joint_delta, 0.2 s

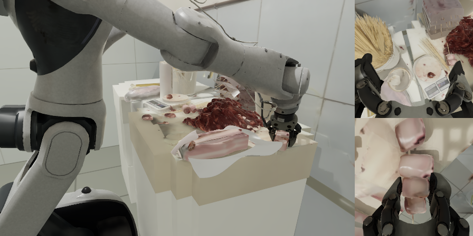R joints -21 -64 27 -28 -42 -35 42, 608 -316 16, 34 23 -91, 62 -78 4, 47. L joints 79 -53 -111 -124 38 -6 -77, 461 350 330, 78 -20 -59, -27 -96 -2, 121. Camera 14 -831 355, 35 87 -34, 93 -37 0

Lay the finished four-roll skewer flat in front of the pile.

R500500500501500499500489
